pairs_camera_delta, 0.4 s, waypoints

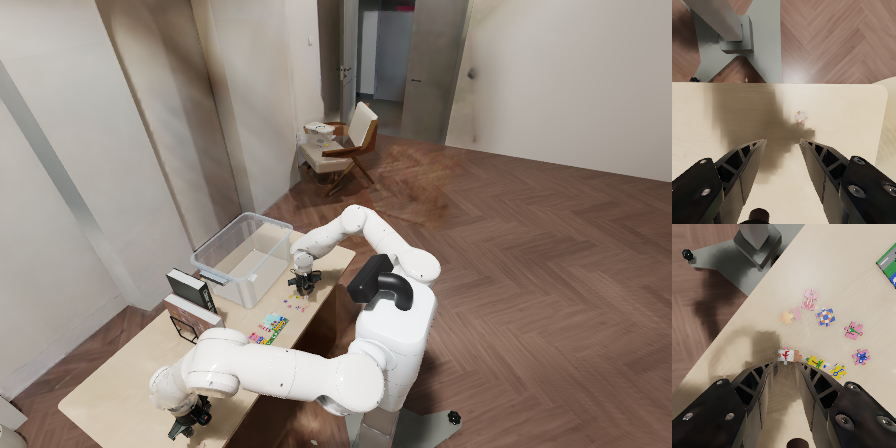R -137 320 1463, 0 79 62, -97 15 -19, 27. L -427 621 991, 0 79 61, -45 55 -71, 39. Camera 1169, 0 -79 -61

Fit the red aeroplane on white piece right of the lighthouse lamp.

R: position x=-1 y=+7 z=+3 rotation rx=-0.3 ry=+0.0 rz=-0.1 grip=+1 | L: position x=+0 y=+0 z=+0 grip=+1
